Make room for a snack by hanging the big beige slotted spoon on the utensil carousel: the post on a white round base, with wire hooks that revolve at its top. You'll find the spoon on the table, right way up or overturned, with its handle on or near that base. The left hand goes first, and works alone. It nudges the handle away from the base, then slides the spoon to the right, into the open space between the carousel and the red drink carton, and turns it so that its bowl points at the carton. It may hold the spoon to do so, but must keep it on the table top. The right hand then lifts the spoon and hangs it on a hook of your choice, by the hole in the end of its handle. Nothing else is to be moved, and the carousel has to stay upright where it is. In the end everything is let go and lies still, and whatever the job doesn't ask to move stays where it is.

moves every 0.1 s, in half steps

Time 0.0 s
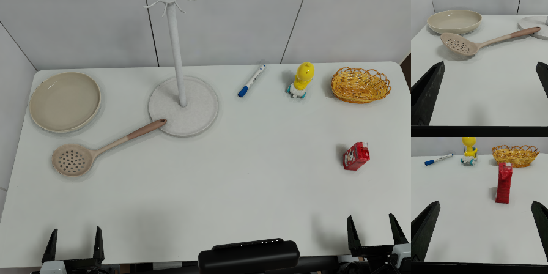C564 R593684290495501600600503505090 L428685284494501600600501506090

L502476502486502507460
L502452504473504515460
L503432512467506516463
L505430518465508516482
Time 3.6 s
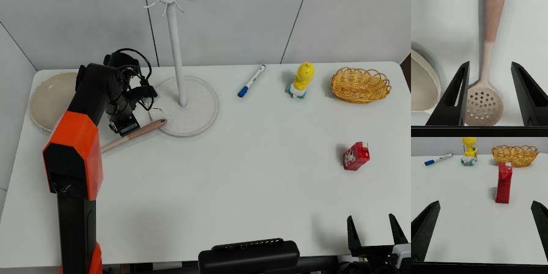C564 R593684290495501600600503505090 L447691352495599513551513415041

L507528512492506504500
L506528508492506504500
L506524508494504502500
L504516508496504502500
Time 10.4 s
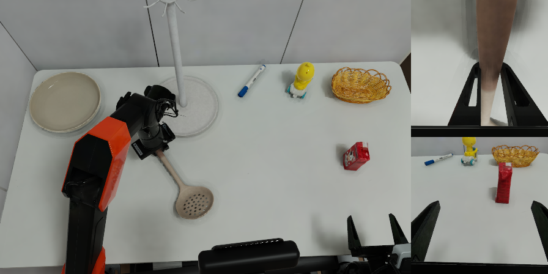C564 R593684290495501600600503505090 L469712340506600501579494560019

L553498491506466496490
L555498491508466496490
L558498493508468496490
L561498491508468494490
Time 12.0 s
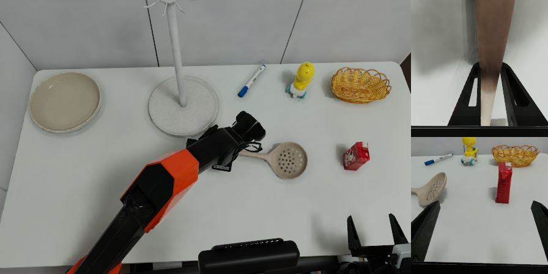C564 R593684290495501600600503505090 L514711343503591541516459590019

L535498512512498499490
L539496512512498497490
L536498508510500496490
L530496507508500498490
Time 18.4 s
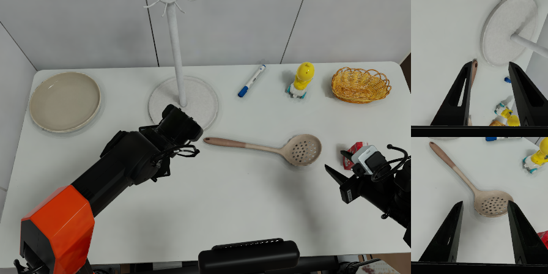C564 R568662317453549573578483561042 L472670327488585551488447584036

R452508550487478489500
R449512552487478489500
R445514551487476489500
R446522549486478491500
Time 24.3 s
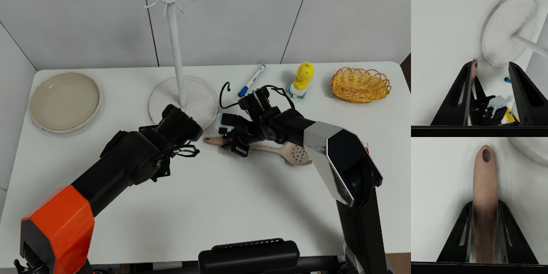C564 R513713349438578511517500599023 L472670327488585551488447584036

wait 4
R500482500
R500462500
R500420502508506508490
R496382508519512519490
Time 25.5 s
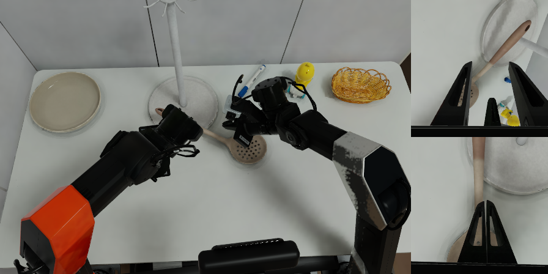C564 R512686350429563532533490594000 L472670327488585551488447584036

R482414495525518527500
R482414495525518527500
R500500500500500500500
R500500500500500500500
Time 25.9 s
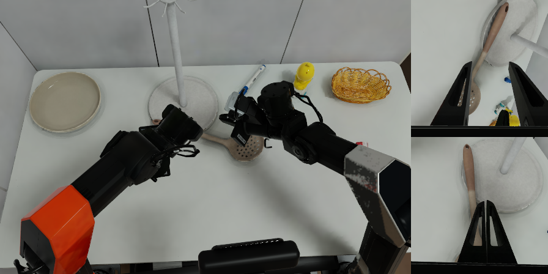C564 R510678350426553542541486590000 L472670327488585551488447584036

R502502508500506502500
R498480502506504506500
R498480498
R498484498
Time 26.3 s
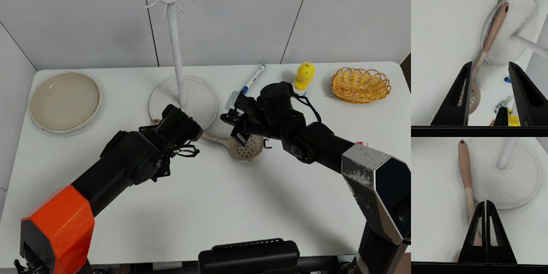C564 R510678351427552544543486589000 L472670327488585551488447584036

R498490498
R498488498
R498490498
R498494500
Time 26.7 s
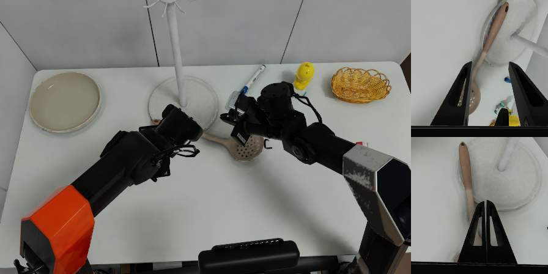C564 R510677351426552544543486589000 L472670327488585551488447584036

hold
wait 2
R477514511496496498539
R453528522490492496539
R449534524490492494530
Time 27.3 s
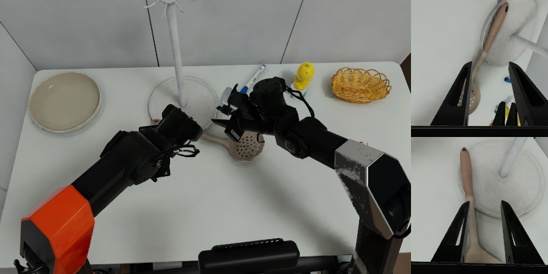C564 R505679353426553541541487590033 L472670327488585551488447584036

R449544522490492494511
R445544519490490496500
R449538516492492496500
R451548512490492494500
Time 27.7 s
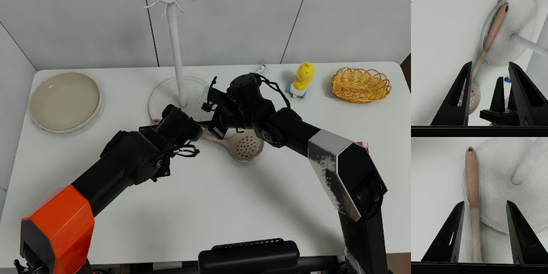C564 R496686356426558534536492593039 L472670327488585551488447584036

R451546510490492496500
R455544510492492496500
R474532505494494496500
R480526501496496498500
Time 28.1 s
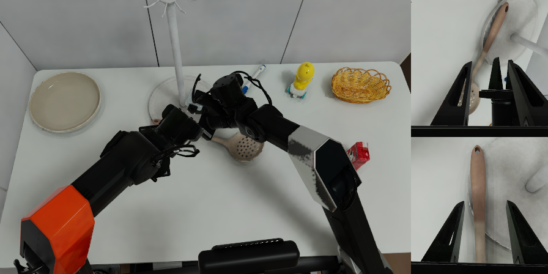C564 R489694358426562528532496595039 L472670327488585551488447584036

R482522501496496498500
R480522499496496498500
R484526499496496498500
R486522499496496498500
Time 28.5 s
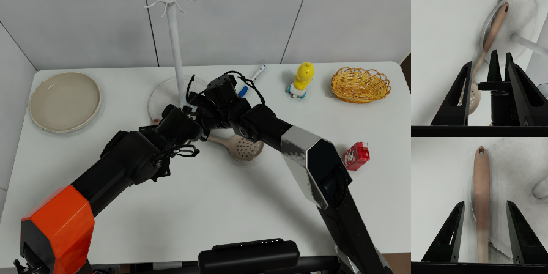C564 R486697358426563525530497595039 L472670327488585551488447584036

R488518501
R488516501498498498500
R490516500
R490516498496498498500
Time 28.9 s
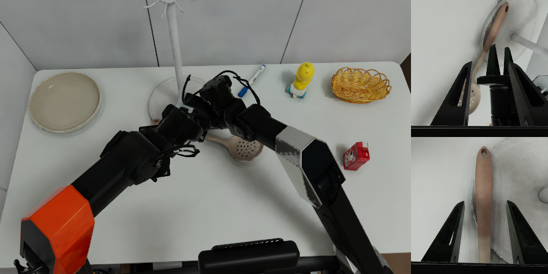C564 R483699358426563523529498596039 L472670327488585551488447584036

R494512498
R496508500
R498504500
hold
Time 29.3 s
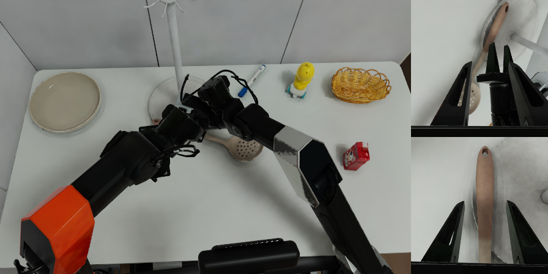C564 R483700358427564523528499596039 L472670327488585551488447584036

R500504498
R500506498
R500504500
hold
hold
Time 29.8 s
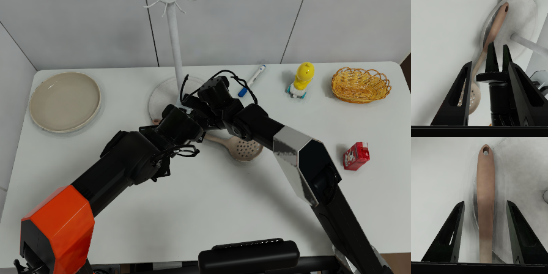C564 R483700358427564522528499596039 L472670327488585551488447584036

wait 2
R500518502500500498500
R500534502
R498542502498500496500
R500532500
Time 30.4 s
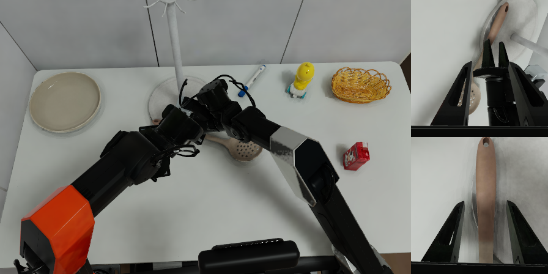C564 R483705358428566521528500596039 L472670327488585551488447584036

R494520504
R488512503
R486510505
R486514503
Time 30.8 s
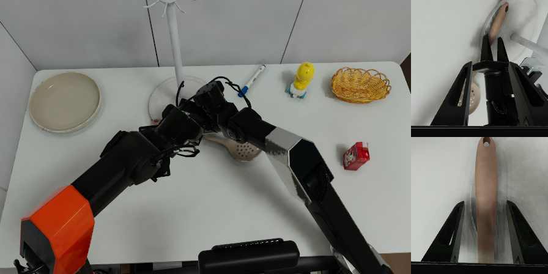C564 R480708359428565521528499596039 L472670327488585551488447584036

R488514503
R492508502
R492506502
R492508504
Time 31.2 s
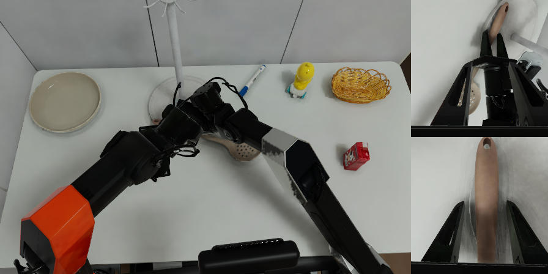C564 R479709359427565522528499596039 L472670327488585551488447584036

R494508504
R496506502498500498461
R500504500498500498461
R500504500500500500474
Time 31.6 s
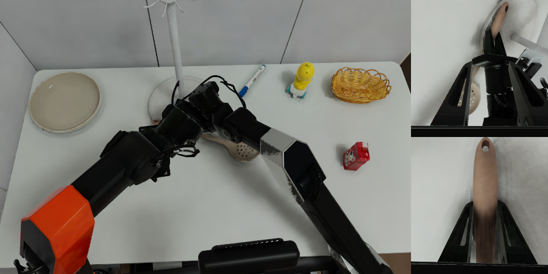C564 R478710359428566521528500596021 L472670327488585551488447584036

R500504500500500500480
R502504498500500500480
R500504500500500500480
hold
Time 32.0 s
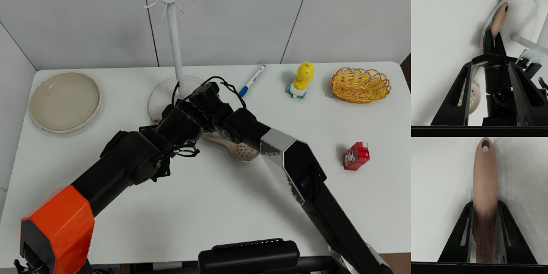C564 R478709359428565521528499596021 L472670327488585551488447584036

hold
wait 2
R502482498
R506462494
R512422491506504508490
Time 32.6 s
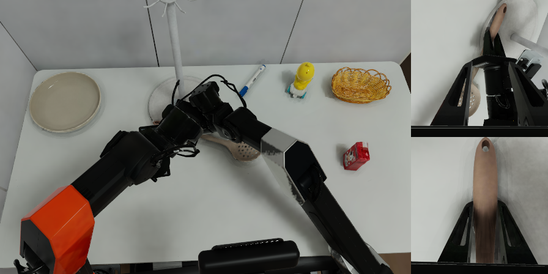C564 R479709358429567520528501596021 L472670327488585551488447584036

R514382491513510517490
R517362489521512523490
R519368487523512525490
R523394485521514527490
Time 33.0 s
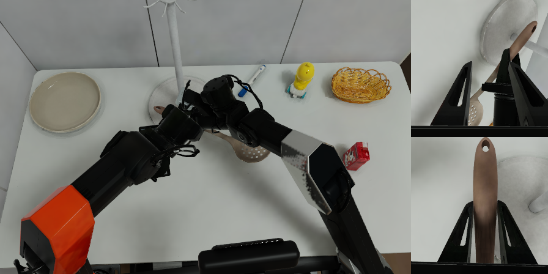C564 R482689357423556532535495593021 L472670327488585551488447584036

R523408487521516527490
R525410487523516527490
R525408485523516529490
R525404485525516529490
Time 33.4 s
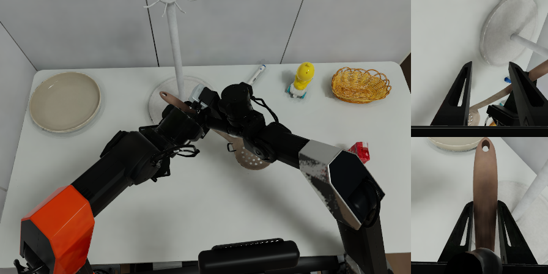C564 R486675356420536547547491588021 L472670327488585551488447584036

R525406483525516529490
R525406483523516529490
R525406483523516529490
R525404485525516529490
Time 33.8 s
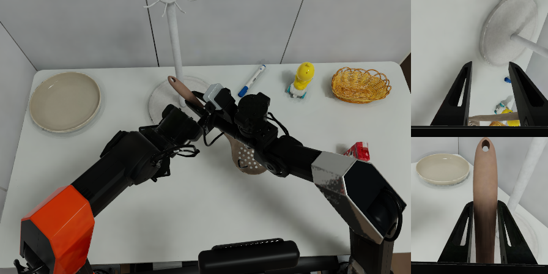C564 R491657354422511562561488578021 L472670327488585551488447584036

R525404483525516529490
R527404483523516531490
R527404483523516531490
R525408485525516529490
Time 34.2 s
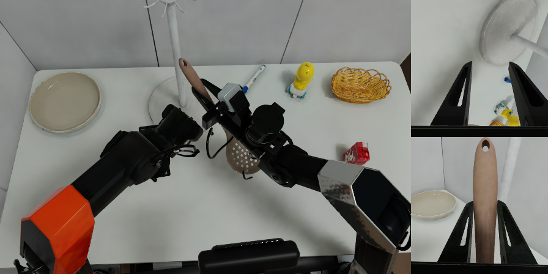C564 R495644352429490570571490570021 L472670327488585551488447584036

R521414487525516529490
R516418493523516529490
R512418499523516529490
R495424520523516529490
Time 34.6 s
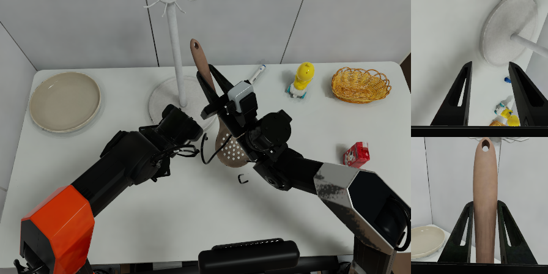C564 R498628352444465575581495558021 L472670327488585551488447584036

R478428539525516529490
R481456529515508519490
R494480510508502508490
R506480496
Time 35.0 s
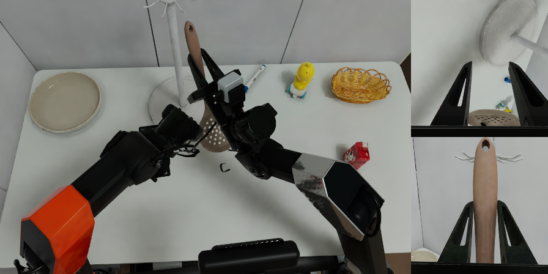C564 R494624358451456575584498554021 L472670327488585551488447584036

R508474492
R508480494
R508482494
R506484494
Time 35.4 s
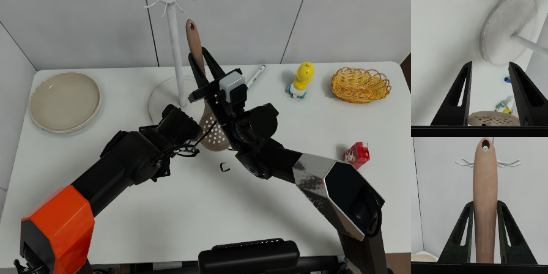C564 R494622357452454575584499554021 L472670327488585551488447584036

R506488496
R502494498
hold
hold
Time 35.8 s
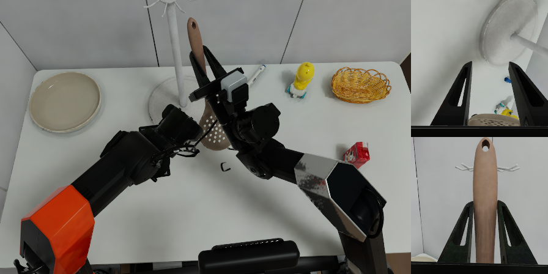C564 R495621357452453574584499554021 L472670327488585551488447584036

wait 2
R498502510
R495502518500496500490
R495506524
R499512522
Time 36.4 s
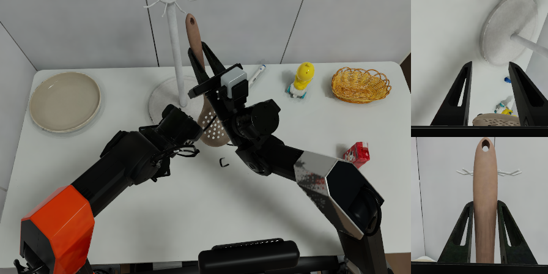C564 R494620358451452573583499555021 L472670327488585551488447584036

R499512520
R495510518498498500490
R497508520500496500490
R499510522
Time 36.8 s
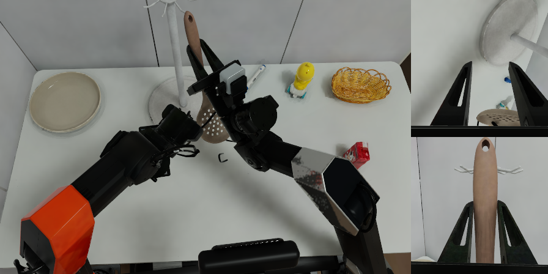C564 R493620360450452572582499557021 L472670327488585551488447584036

R499510520
R499510514
R500508508
R500508506
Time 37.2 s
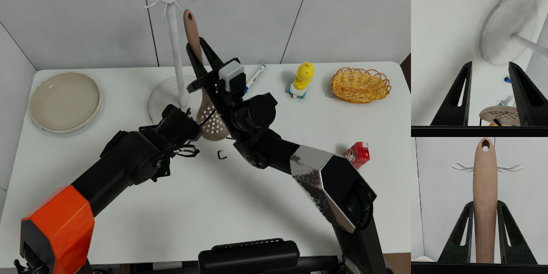C564 R493621362450452572582499557021 L472670327488585551488447584036

R502506506
R502506506
R500506504
R500506502
R500504502
hold
R498504506
R494506510
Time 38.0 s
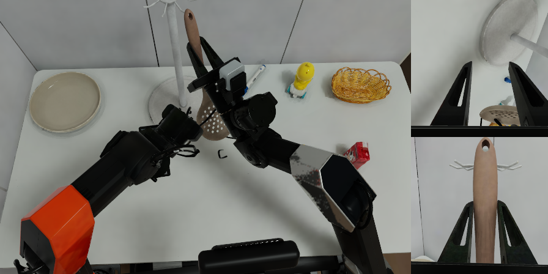C564 R493622363450452572582499557021 L472670327488585551488447584036

R491506514
R489506515
R489506517
R487504519
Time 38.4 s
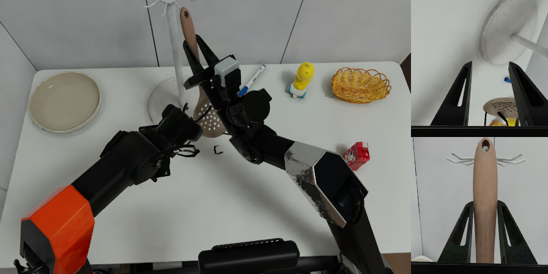C564 R491623366449453572582499557021 L472670327488585551488447584036

R491502514
R493500512508498506490
R493500512513498511490
R496500508512500509490
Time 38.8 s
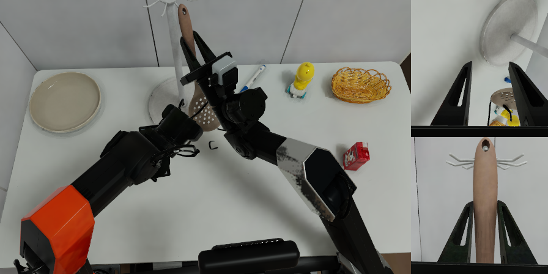C564 R489624368451447569582499558021 L472670327488585551488447584036

R494508510510502506490
R494500508514500509490
R496496506512500509490
R496504510510502506490
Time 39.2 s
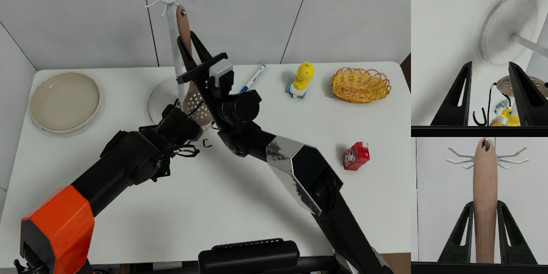C564 R488625370453440565582500558021 L472670327488585551488447584036

R494502510514502509490
R498496508512500509490
R500498504506500504490
hold
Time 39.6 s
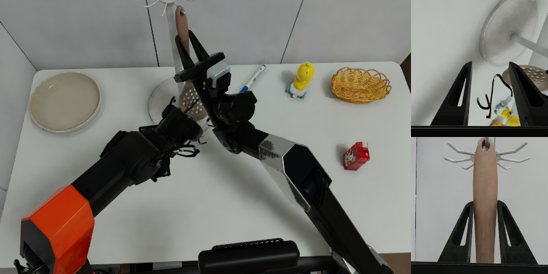C564 R487625371456435562582500558021 L472670327488585551488447584036

R502496498
R502496498
R500496498
hold
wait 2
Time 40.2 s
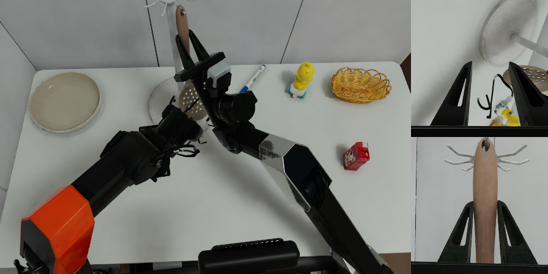C564 R487625371456435562582500558021 L472670327488585551488447584036

hold
R500500500500500500523
R500500500500500500523
R500500500500500500519
hold
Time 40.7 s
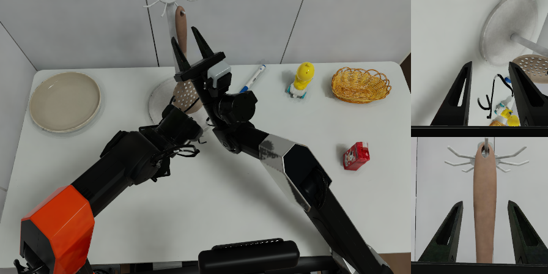C564 R488624371456435562582500558043 L472670327488585551488447584036

hold
hold
hold
R511500487488500491500
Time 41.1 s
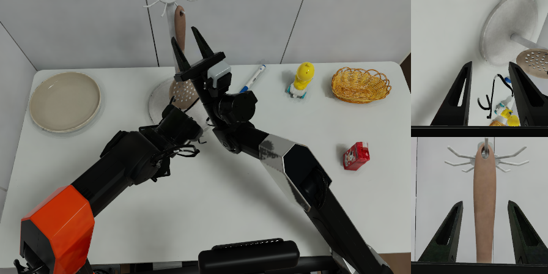C564 R488625371456436563582500557043 L472670327488585551488447584036

R521498471479500485500
R532484458475500483500
R530482453475498483500
R524492457475498483500
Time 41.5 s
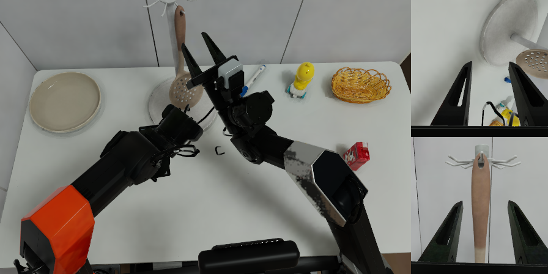C564 R493623365450450571582499557043 L472670327488585551488447584036

R520498465479500485500
R515498471483500487500
R509500482488498493500
R507498486490498496500
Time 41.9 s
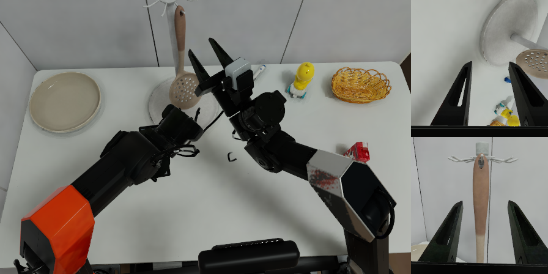C564 R496622360447463576582499557043 L472670327488585551488447584036

R507502486490500494500
R507502484490500492500
R509496482492498494500
R509496484492498496500
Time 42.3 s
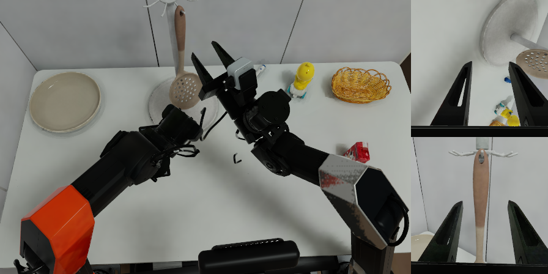C564 R498622358445470578582498557043 L472670327488585551488447584036

R507500484490500496500
R503500488492500496500
R500498492
hold
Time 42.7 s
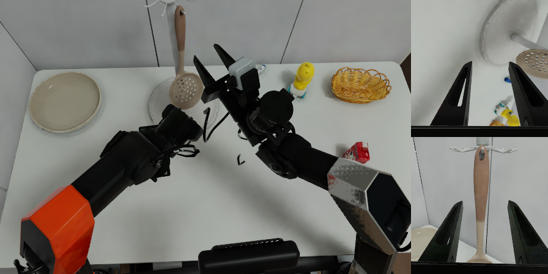C564 R499623357445475579582498557043 L472670327488585551488447584036

hold
hold
hold
hold
hold
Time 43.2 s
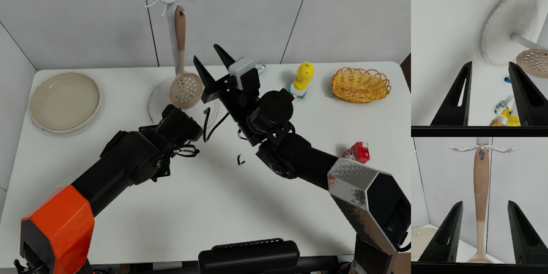C564 R499623357444475579582499557043 L472670327488585551488447584036

hold
hold
hold
hold
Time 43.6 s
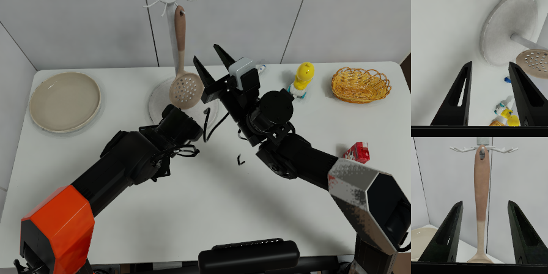C564 R499623356444475579582499557043 L472670327488585551488447584036

hold
hold
hold
hold
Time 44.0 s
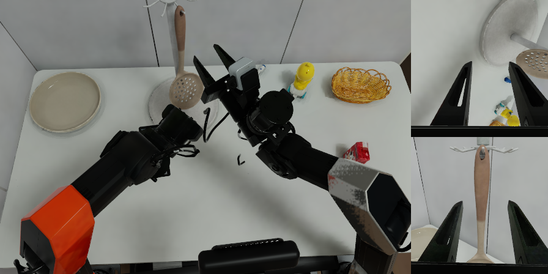C564 R499623356444475579582499557043 L472670327488585551488447584036

done
